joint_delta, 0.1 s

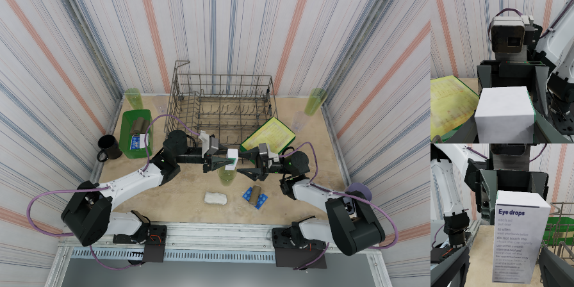R joints 21 73 21 69 -69 15, 197 -64 261, 0 99 11, 100 0 2, 56. L joints -39 75 42 29 50 1, 207 -29 287, 2 -100 -6, -100 -2 3, 36. Camera -165 10 952, 54 1 -84, 2 -100 0

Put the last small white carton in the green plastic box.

R404403504276412414501 L583393465380557521498
